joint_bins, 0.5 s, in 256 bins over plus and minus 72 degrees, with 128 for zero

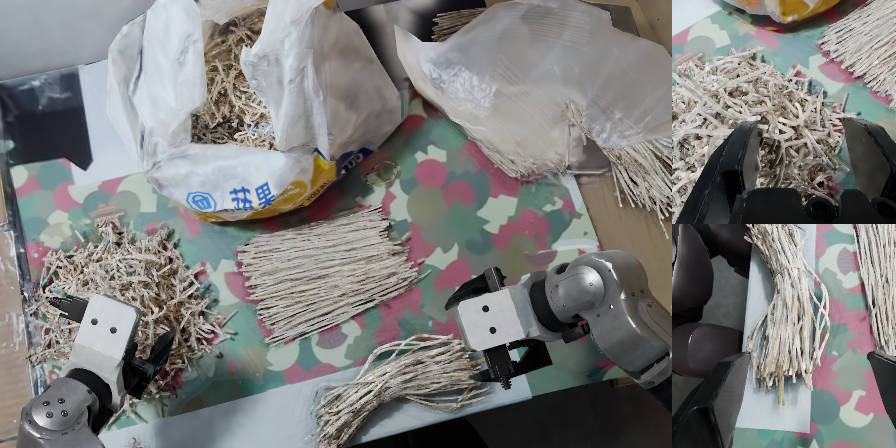R joints -7 -65 6 -32 14 27 74, 170 -131 106, -5 59 -81, 100 8 0, 69. L joints -4 39 14 -35 -5 66 -55, 254 182 90, 56 -45 -70, -61 -79 2, 46. Camera 80 22 989, 26 -6 -97, -21 -98 0

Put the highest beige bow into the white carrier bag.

128 128 128 128 128 128 128 216 128 128 128 128 128 128 128 111
